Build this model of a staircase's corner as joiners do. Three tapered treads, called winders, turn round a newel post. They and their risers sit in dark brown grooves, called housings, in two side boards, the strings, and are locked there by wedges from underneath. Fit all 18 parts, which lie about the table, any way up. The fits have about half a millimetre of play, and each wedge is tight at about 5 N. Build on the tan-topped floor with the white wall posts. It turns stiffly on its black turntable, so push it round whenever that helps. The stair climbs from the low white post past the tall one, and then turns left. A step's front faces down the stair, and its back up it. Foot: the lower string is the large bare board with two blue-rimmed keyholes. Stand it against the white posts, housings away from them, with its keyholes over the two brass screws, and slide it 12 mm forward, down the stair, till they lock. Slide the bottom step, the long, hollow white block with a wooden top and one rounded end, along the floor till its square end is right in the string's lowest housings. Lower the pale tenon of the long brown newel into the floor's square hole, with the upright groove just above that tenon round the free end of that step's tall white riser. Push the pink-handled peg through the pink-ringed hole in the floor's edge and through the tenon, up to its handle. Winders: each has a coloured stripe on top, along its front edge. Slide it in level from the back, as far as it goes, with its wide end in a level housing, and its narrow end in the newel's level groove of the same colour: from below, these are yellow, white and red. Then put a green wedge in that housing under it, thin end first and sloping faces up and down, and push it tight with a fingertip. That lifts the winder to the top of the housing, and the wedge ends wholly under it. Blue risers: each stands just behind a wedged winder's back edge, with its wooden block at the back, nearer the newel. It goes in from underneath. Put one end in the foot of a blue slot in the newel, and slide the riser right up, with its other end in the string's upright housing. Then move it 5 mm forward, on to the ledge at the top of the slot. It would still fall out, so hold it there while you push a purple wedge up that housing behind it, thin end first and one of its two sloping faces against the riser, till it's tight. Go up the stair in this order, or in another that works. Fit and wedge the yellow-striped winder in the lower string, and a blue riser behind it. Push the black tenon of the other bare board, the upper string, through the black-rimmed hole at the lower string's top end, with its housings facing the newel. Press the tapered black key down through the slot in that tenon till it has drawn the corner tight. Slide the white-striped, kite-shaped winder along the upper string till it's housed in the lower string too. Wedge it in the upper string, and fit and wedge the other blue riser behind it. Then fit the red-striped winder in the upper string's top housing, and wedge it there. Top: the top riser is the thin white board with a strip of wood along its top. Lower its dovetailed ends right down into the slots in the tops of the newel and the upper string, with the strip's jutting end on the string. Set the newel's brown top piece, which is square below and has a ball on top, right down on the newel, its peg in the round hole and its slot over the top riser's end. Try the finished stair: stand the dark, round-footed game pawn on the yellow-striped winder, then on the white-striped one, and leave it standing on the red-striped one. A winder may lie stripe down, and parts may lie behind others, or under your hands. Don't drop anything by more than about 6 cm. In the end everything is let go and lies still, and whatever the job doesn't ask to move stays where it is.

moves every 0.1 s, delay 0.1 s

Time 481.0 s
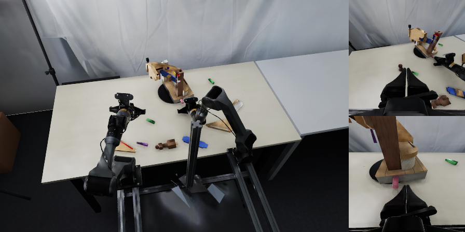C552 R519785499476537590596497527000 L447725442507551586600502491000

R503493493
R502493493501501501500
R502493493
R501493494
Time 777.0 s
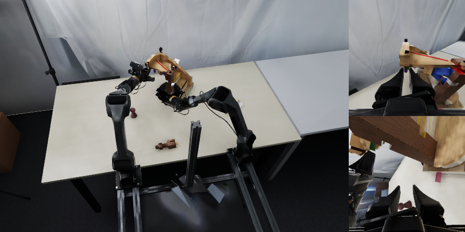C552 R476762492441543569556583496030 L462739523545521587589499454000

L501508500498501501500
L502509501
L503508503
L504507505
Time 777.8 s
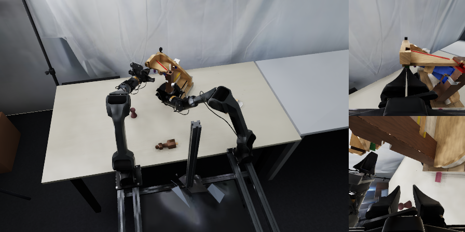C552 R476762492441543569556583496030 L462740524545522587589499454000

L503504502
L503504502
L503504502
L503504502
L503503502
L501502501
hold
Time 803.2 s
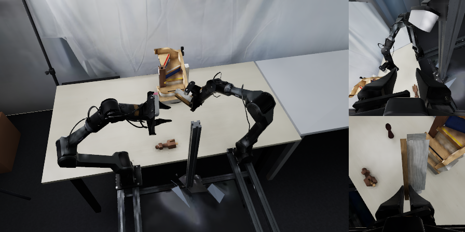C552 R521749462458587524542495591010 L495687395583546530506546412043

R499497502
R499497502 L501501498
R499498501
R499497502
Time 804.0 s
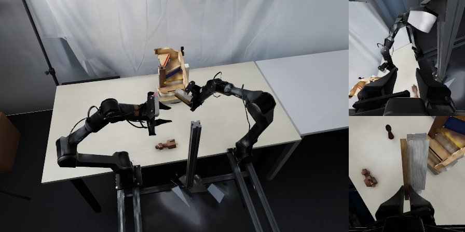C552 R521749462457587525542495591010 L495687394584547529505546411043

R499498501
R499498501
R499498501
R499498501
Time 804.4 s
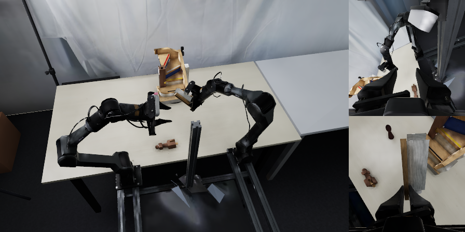C552 R521749463457587525542495591010 L495687394583547529505545411043

hold
hold
hold
R494495493503493500491 L503494490503507500500
R487491485507486500491 L507489479506515500500
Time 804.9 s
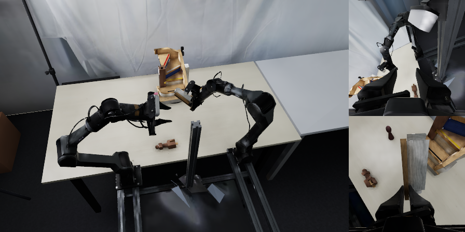C552 R521748462457586525541494591010 L495686394583547528505546411043

R483488479509481500491 L508485471509520500500
R482487476510479501491 L508484466510523499500
R483487475510479501491 L506484465510523499500
R483488475510479501491 L505484465510523498500
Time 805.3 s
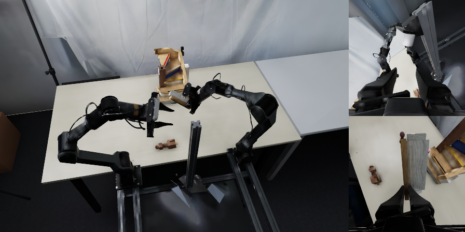C552 R514743455450583524519484597010 L497681385588544514485555418043

R485489474510479501491 L503484465510523497500
R486489474510479501491 L502484464510523497500
R487489473511479501491 L500490469510521498500
R488490472511479501491 L499495475510518499500
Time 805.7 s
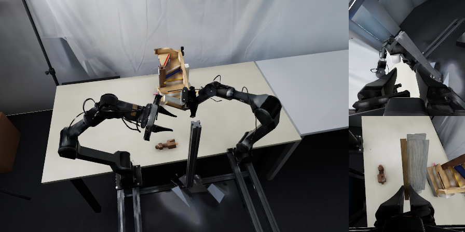C552 R509738446443579520495472596010 L498676374591541497469565431043

R490491473510481501491 L499512493510509504500
R491492474509482501491 L500526507511502507500
R494496480507486501491 L501528513509498508500
R496498484506489501491 L499533519509495509500
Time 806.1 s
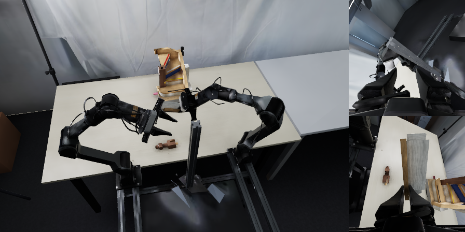C552 R505734438437576516476461589010 L499681374588547496461570440043

R497499486505490501491 L497534524511493509500
R497499486504491500491 L496535524511493509500
R499501491502494500491 L494535526512492509500
R500503495 L492534528512492509500
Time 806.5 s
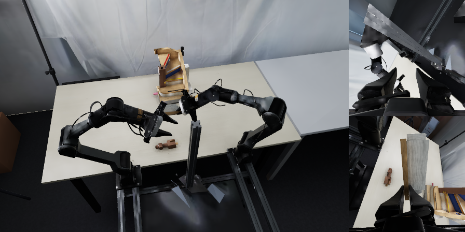C552 R503732434434574514468455584010 L498692382582556509457572446043

R501503498 L493529524511493507500
R502504499 L492528525513494508500
R502504499 L491529528515493508500
R502504499 L491524524513494506500
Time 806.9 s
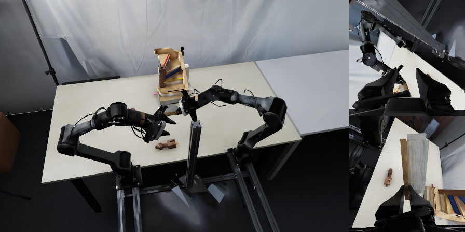C552 R503732434434573514468455583010 L496702390575562523453574453043

R502505499 L490524525514494507500
R502505499 L489526528516494508500
R502505499 L491520522513496506500
R502505499 L490520523515496506500
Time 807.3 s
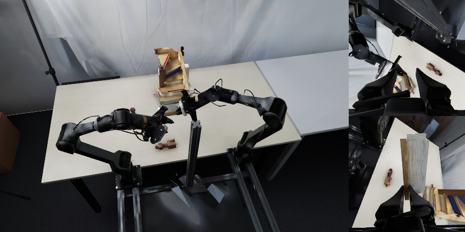C552 R503732434434573514468455583010 L493710398567564538448577462043

R502505499 L489520525517497506500
R501504499 L488521528521497507500
R501502500 L488519529523498508500
L490515527523499507500
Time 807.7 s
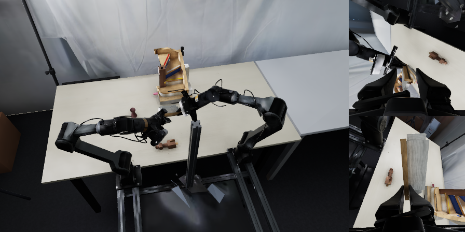C552 R504733434434574513467456584010 L490716405561561551443578474043

L491513525524500507500
L493511522524501506500
L493509520524502506500
L495507519521502505500
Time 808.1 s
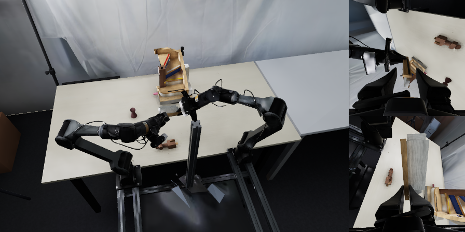C552 R504733433434574513467456584010 L489721413557548567436577499043

L498506516516502503500
L501504512512502502500
L502503509507502501500
L503504508504501500500
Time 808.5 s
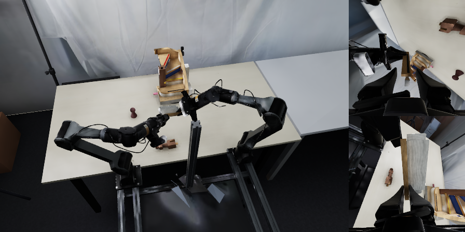C552 R504733434434574513467456584010 L488722418556540573434574510043

L504505507
L505507506502502502500
L504507505502502502500
L503506503502502502500
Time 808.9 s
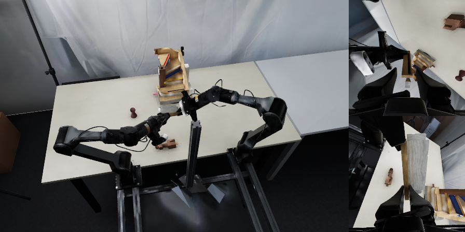C552 R504733434434574513467456584010 L489722420556538573435575511043

L501506501
L500505501
L500505501
L500505500
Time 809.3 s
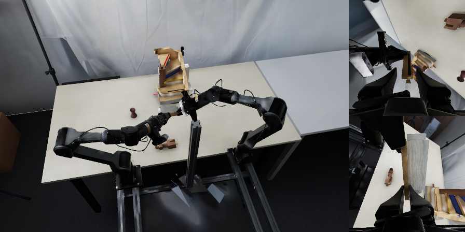C552 R504733434434574513467456584010 L490722420557538573435575512043

L500505500
L499505501
L499505501
L503506505
L507508508
L509510511
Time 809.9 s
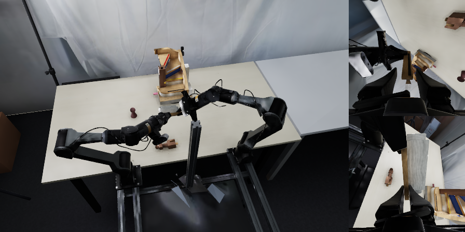C552 R504733434434574513467456584010 L491723422556538573435575511043

L509510510501503502500
L507510509501503502500
L506509507501503502500
L505509505
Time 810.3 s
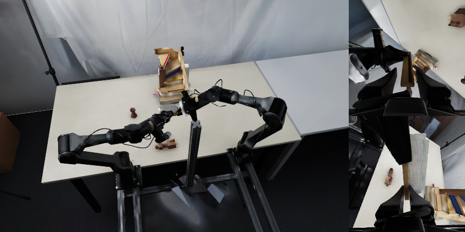C552 R504733434434574513467456584010 L493724425557538573435575512043

L504508505
L504508505
L504509506
L502508504
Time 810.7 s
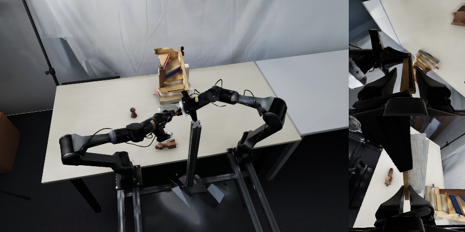C552 R504733434434574513467456584010 L495726427557538573434574513043

L501507502
L499505500
L499505500
L499505500
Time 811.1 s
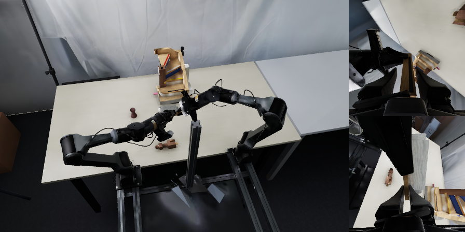C552 R504733434434574513467456584010 L496726428558537573434574514043

L499505499500500502470
L499505499500500502470
L498505500499500501484
L499503500500501501488
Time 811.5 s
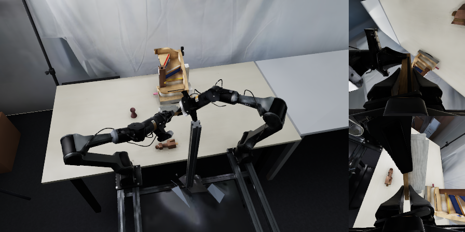C552 R504733434434574513468456584010 L495726428557538573434574513026

L499503499500501501488
L500503499500501501488
L500504499
L499503499
L499503499
L499504499
L499504499
L499503499
L499503499
L499504499
R499500500500500499514 L499504499
R499500500500500499513 L499504499
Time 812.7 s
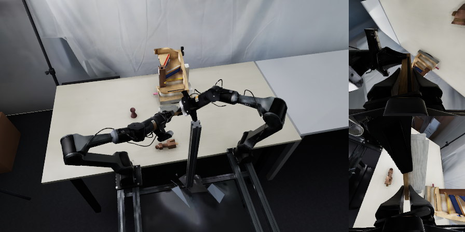C552 R504733434434574513468456584012 L495726428557538573434574513026

R500500500500500500509 L499504499
L499503499
L499503499
hold
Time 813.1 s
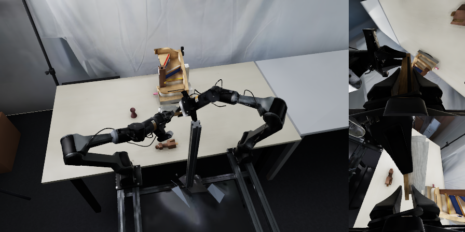C552 R504733433434574513467456584021 L495727428557538573433573513026

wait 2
R508493501
R515486500
R517483511499502501500 L498498507496497498490
R515481523498504504500 L495496515493493496490
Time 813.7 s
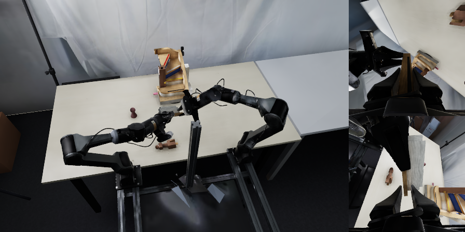C552 R507731435434574514469457584021 L495728428557539573433573513026

R508486534497505507500 L494491520491491493490
R502491538496506508500 L495486522491491490490
R497496540496506508500 L496483523492492489490
R497499526497503505500 L499486516495495492490
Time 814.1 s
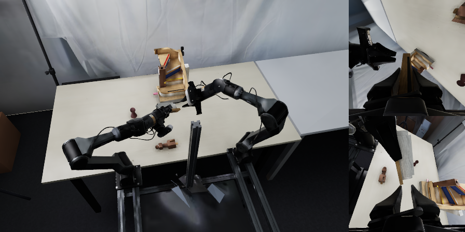C552 R509727446430570517478457588021 L492726434552542574437577500026

R497498527497503506500 L498483517497495491490
R497497533497505507500 L495478521498493489490
R496497541496506508500 L493473526499491486490
R497497528497504506500 L497479518499494489490
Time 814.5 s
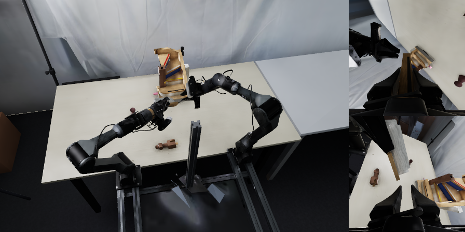C552 R509728459426565519488460591021 L489721442549541577446583490026

R497497528497504506500 L499480518499494489490
R497497532497504507500 L499478521498493489490
R497497540496505509500 L499475525498492487490
R497497527497503506500 L500480518499494490490
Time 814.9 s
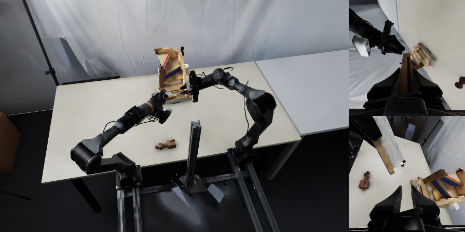C552 R508728469424561522495462592021 L488717447547539579454587484026

R497497527497503506500 L503483517498494490490
R496496531496504507500 L504482519497493489490
R496496539496505509500 L504480523495491487490
R497497527497504507500 L503485517496493490490
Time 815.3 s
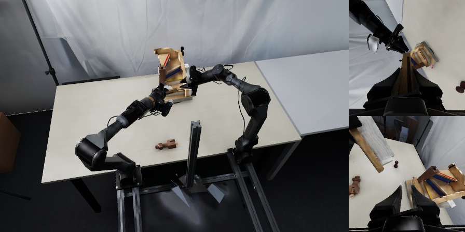C552 R508728482421556526506465594021 L489713454544537582466591477026

R497496527497503507500 L502487517496493491490
R496496532497504508500 L501488519495492490490
R497495540496505509500 L501486523495490489490
R498496527497504506500 L500489517496493491490
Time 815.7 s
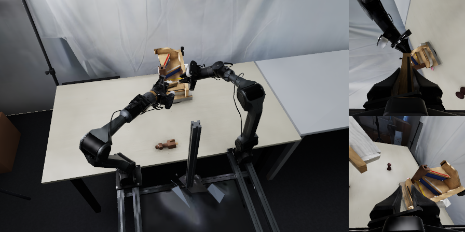C552 R507728494419550529514469594021 L490710460541537583477593470026

R497496527497504507500 L500489517496493491490
R496495531497504508500 L500488520496492490490
R497495540496505509500 L501487523495490487490
R498496527497504507500 L500490517496492490490
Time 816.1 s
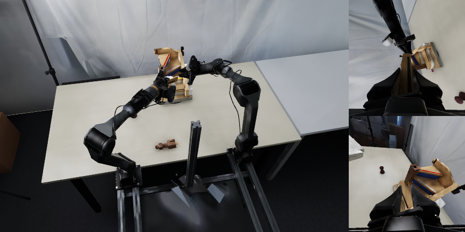C552 R507728505417546533522472594021 L491707466538537585488593465026

R498495527496504507500 L499490517496492490490
R496494531496504508500 L499489520496491490490
R497494540496506510500 L499488524496490488490
R498496527496504507500 L499490517497492491490
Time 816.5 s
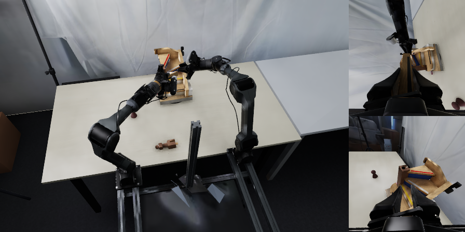C552 R506728517417541537530477593021 L491705472534537586501592460026

R498495527496504507500 L498491517497492491490
R497494532496505508500 L498491520497491489490
R498494540496506510500 L498489524497490487490
R499495528497504507500 L498491517498492491490
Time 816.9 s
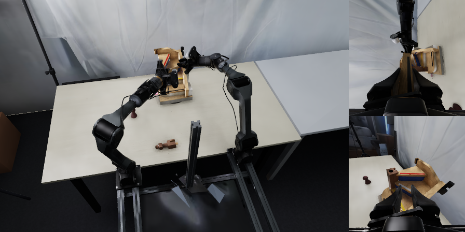C552 R506727526416537540536482592021 L492704477531537587512590458026

R499495529496505507500 L497491521498491489490
R499494534496505508500 L497489527497488486490
R499495527497504507500 L497490523498490488490
R501497514498502504500 L496491525497489486490
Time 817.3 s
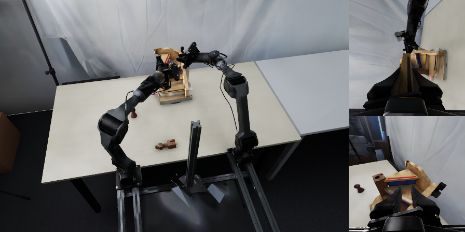C552 R505727538416531544543490590021 L492702486526537589528586457026

R501497504 L495491528497487484490
R500495500 L494491534497485481490
R500495500 L492492535498484480490
R500496500 L491492535498484480490
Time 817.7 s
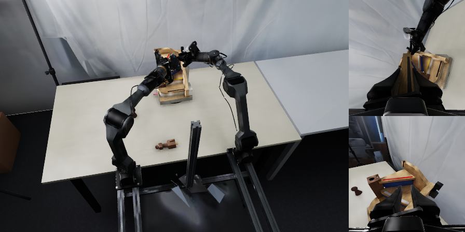C552 R505728539416531544544491589021 L491701496520536591549577459026

R500496500 L490493535499484480490
R500496500 L489494534499484480490
R500496500 L489495533500484480490
R500496500 L488496532500484480490
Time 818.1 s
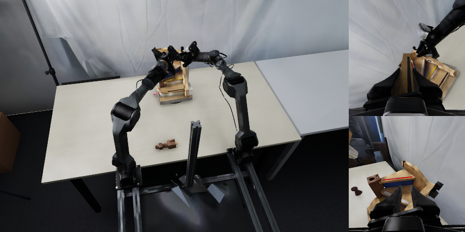C552 R505728539416531544544491589021 L489701507511534593570564468026

R500496500 L487496531501484480490
R500497500 L486497531502484480490
L485498530502484479490
L484499529503484479490
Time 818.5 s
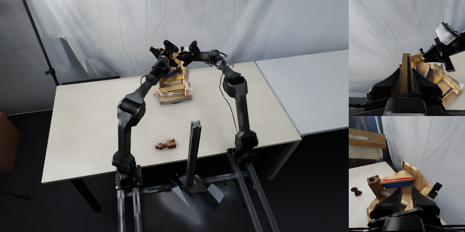C552 R505727539416530545544491589021 L486703518503533595586547481026

L483499528503484480490
L482500526504484480490
L481500525505484480490
L480501524505484480490
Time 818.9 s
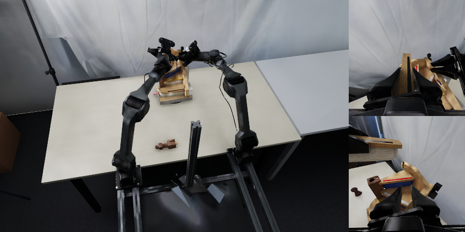C552 R505727539416530545544491589021 L483706527494531595596528497026

L480501523506485480490
L484499515505489486490
L486500511504490489490
L487500509504491491490
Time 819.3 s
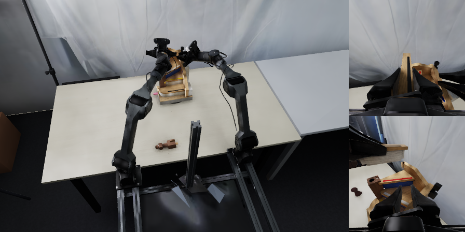C552 R505727539416530545544491589021 L479709534487529595599511511026

L488499508504492491490
L489498506504494493490
L491498503503495495490
L492498502503496497490
